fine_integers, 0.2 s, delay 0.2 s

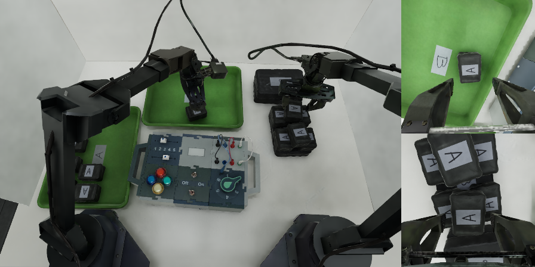R 404 -290 114, 0 0 -100, 17 99 0, 66. L 443 39 99, 1 -9 -100, -96 -29 2, 66. Camera -3 0 746, 44 3 -90, 1 -100 -2
40426,-29043,11410,-2609,-31301,-69,6565,44260,3900,9857,24689,-18212,919,6587

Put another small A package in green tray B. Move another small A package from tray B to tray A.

40455,-29075,10001,-2702,-31294,-23,6660,44266,4071,4380,25565,-18299,-135,6660
